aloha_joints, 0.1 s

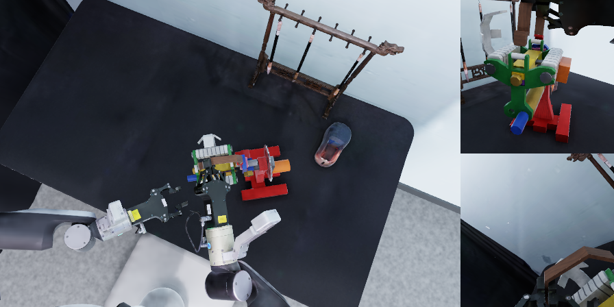R joints 54 51 -90 -124 97 -40 -20, 434 17 302, 79 60 7, 44 -49 -75, 4. L joints -13 60 72 -119 -38 -13 26, 345 72 122, 78 -58 -23, -59 -81 2, 37. Camera 321 -96 1029, 21 11 -97, 48 -88 0
[-0.219, 1.055, 1.251, -2.085, -0.658, -0.221, 0.461, 0.53, 0.944, 0.886, -1.579, -2.162, 1.694, -0.698, -0.356, 0.05]

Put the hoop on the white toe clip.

[-0.219, 1.055, 1.251, -2.085, -0.658, -0.221, 0.461, 0.55, 0.942, 0.882, -1.585, -2.163, 1.681, -0.702, -0.363, 0.00]
